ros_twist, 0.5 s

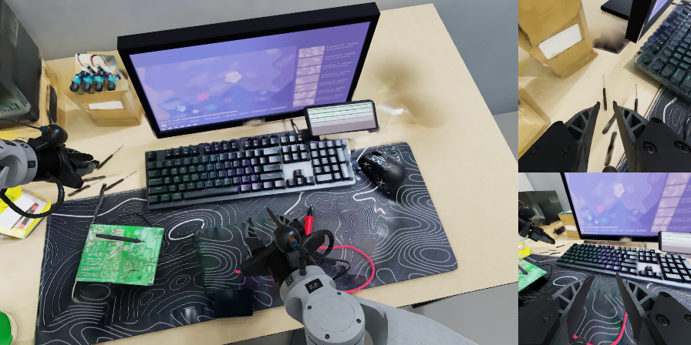R 333 -71 113, 85 22 -47, 21 -97 -7, 41. L 553 254 41, 37 -44 -82, -77 -64 -1, 26. Camera 101 -23 806, 42 -8 -90, -19 -98 0

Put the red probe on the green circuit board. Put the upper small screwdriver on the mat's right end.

right_twist: {linear: {x: -0.067, y: -0.132, z: -0.082}, angular: {x: -0.11, y: 0.29, z: -0.53}}
right_gripper: {position: 0.042}
left_twist: {linear: {x: 0.000, y: 0.000, z: 0.000}, angular: {x: 0.00, y: 0.00, z: 0.00}}
left_gripper: {position: 0.026}
